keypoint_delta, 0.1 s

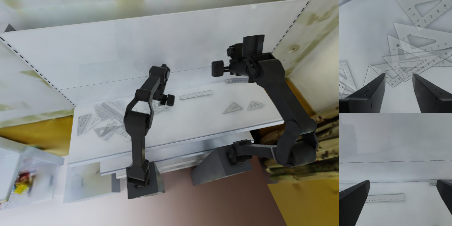R 256 475 511, -15 63 76, 98 0 18, 86. L -81 693 440, -21 98 0, 97 20 -12, 33. Camera 754, 0 87 48, 100 0 0

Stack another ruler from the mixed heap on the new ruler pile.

R500500500500500500500500500 L439499491510498501520505465
